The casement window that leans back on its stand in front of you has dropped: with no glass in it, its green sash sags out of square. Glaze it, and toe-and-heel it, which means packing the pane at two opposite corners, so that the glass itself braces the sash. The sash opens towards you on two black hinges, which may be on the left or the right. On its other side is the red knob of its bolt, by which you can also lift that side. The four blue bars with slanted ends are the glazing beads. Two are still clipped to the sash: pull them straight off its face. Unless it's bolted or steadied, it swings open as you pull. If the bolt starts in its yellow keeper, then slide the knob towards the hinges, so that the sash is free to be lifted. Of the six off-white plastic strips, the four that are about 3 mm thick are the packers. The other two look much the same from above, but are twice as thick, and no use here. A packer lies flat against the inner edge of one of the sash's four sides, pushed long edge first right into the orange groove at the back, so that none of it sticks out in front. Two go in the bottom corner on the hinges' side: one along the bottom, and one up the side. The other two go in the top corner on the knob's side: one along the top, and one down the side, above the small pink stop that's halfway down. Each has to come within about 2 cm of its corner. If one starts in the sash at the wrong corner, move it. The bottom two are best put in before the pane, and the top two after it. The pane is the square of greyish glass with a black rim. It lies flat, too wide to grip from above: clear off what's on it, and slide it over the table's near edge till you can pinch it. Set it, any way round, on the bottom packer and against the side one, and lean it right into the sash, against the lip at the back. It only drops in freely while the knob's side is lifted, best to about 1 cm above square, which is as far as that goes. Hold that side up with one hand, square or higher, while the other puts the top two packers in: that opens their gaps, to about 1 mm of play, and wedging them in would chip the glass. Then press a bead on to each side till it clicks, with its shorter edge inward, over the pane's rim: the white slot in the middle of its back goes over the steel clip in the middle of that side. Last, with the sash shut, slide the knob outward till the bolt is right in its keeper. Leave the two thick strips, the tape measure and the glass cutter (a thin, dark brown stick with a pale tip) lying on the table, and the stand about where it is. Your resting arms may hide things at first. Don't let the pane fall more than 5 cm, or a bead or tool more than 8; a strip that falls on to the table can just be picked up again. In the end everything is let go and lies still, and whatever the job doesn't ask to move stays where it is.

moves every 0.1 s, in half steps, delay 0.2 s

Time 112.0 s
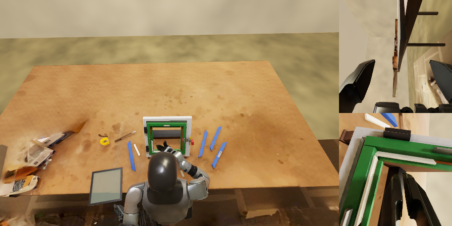C556 R480733341430548554482416551004e548729292 L423758260431500572501600500081e457710227

R477486500506498500500
R475486496506498500500
R478486493506498500500
R484486491506498500500
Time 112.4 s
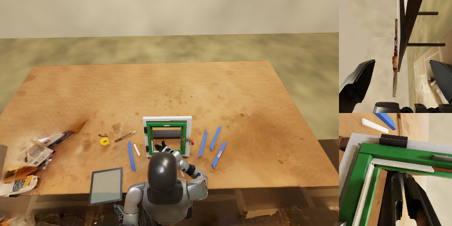C556 R478733341430547553483416552004e545729293 L423758260431500572501600500081e457710227

R483484489507496502500
R483480487507496502500
R479480488507494502500
R475480489507494502500
